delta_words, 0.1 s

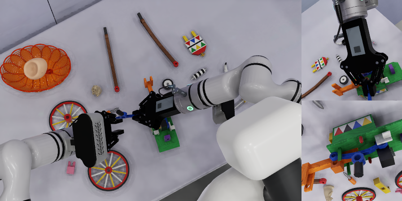R -33 1081 339, -73 68 -3, -3 -8 -100, 6. L -74 1039 301, 54 73 40, 10 42 -90, 19. Camera 1205, 0 94 33, 100 0 0

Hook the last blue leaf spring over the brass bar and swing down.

R left 1 up 1 near 1 tipaway 0 close 6 L left 4 away 6 tipaway 15 cw 13 tipleft 12 close 1
